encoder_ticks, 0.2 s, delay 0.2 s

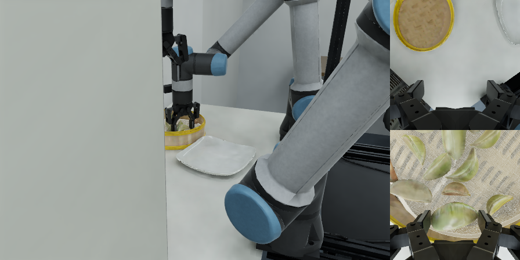R joints -172 -79 127 -137 -90 48, 421 -108 69, -1 0 -100, -65 -76 0, 63. L joints -204 -116 109 -82 -89 17, 327 303 365, 0 2 -100, -65 -76 -1, 85. Camera 25 957 557, 29 -87 -40, -95 -31 1
88,1145,3489,489,1023,2596,63,-272,727,3290,1113,1033,2236,85

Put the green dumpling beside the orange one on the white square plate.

194,985,3527,609,1023,2702,23,-272,727,3290,1113,1033,2236,85
